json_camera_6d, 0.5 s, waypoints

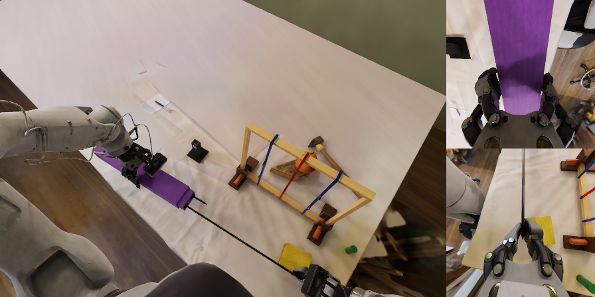R 199 352 670, -70 -7 71, 51 -74 43, 5. L -258 91 826, 29 64 71, -53 73 -43, 82. Camera 868, 0 -50 -86
{"right": {"position": [0.199, 0.352, 0.670], "rotation": [-0.494, -0.668, -0.557, 0.512, -0.741, 0.435], "gripper": 0.005}, "left": {"position": [-0.258, 0.091, 0.826], "rotation": [0.794, 0.253, -0.553, -0.532, 0.729, -0.430], "gripper": 0.082}}

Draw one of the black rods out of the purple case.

{"right": {"position": [0.250, 0.375, 0.656], "rotation": [-0.490, -0.673, -0.554, 0.524, -0.736, 0.429], "gripper": 0.000}, "left": {"position": [-0.276, 0.082, 0.832], "rotation": [0.800, 0.252, -0.545, -0.526, 0.731, -0.435], "gripper": 0.042}}
